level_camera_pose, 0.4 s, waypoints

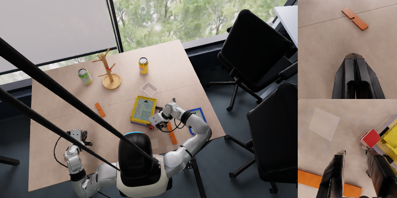R 25 969 329, -42 87 -27, -53 1 85, 27. L -362 941 288, 7 54 84, 100 -1 -8, 0. Camera 1041, -2 89 46, 100 2 0
R506742332458587473447501585027 L410735322507554584600499492000

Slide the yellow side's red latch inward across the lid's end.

R506742332458587473447501585000
